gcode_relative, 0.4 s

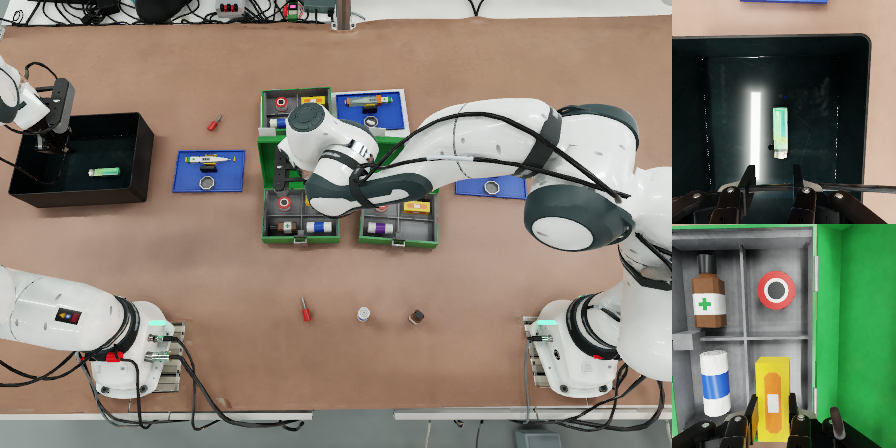R 331 75 70, -1 -2 -100, 100 0 -1, 28. L 440 701 167, 0 0 -100, -100 -5 0, 35. Camera -99 25 1034, 35 1 -94, 0 -100 -1

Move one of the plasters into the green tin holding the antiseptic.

T1 G91 G1 X-0.4 Y0.1 Z-8.0 A0.0 B0.0 C0.0 S0.0
T2 G91 G1 X0.0 Y0.0 Z0.0 A0.0 B0.0 C0.0 S34.6
